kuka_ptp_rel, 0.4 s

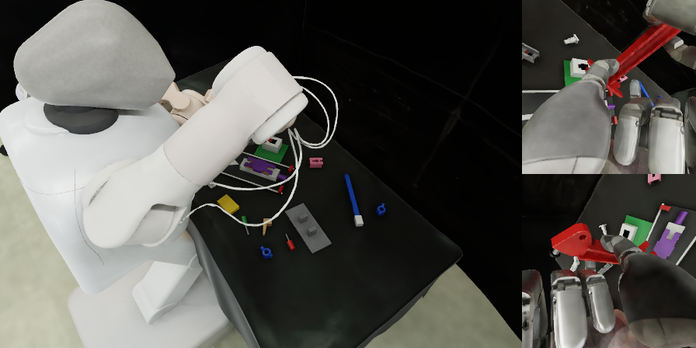R joints 136 -11 -62 104 -131 -22 -19, 496 20 245, 76 12 -64, 1 -98 -18, 20, tips -43 -82 197, -41 -110 196, -22 -78 97, -3 -80 91, 16 -85 80. L joints 58 -48 9 123 131 16 22, 436 28 199, 99 1 -16, -1 -99 -13, 32, tips -45 76 196, -43 117 196, -25 78 97, -3 80 93, 15 86 83. Camera -18 -594 950, 36 49 -79, 80 -61 -1

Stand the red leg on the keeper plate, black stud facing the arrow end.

R: GRIP(4.5)
L: PTP_REL {A1 -0.21, A2 -0.36, A3 -0.19, A4 0.71, A5 -0.31, A6 0.32, A7 0.03}
L: GRIP(34.2)
